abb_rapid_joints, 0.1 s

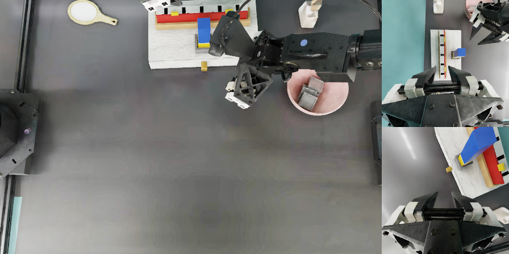R joints -17 8 31 -4 27 10, 127 -71 74, 16 39 -91, 92 -39 -1, 39. L joints 40 15 4 -20 52 46, 278 55 154, 2 -45 -89, -100 -7 2, 37. Camera -164 -9 804, 23 4 -97, 3 -100 -4
T_ROB_R: MoveAbsJ [-16.8,7.5,30.7,-4.0,27.5,9.6], vmax, fine, tool0;
T_ROB_R: g_MoveTo 39.4;
T_ROB_L: MoveAbsJ [40.3,14.7,3.6,-20.5,51.9,46.1], vmax, fine, tool0;
T_ROB_L: g_MoveTo 37.0;

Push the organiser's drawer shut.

Stop;
